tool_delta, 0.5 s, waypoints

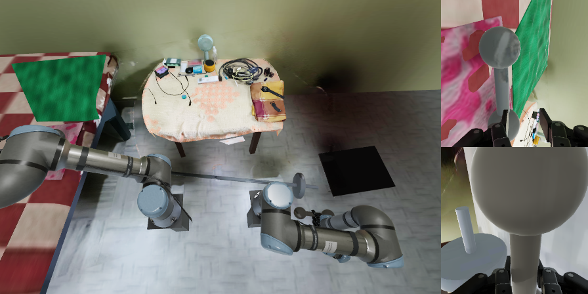R 641 1432 256, -22 41 89, -4 90 -43, 33. L -1013 794 474, 22 45 87, 0 -89 46, 45. Camera 1469, -1 88 48, 100 1 0

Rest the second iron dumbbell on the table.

R517477480526504491467 L500500500500500500499
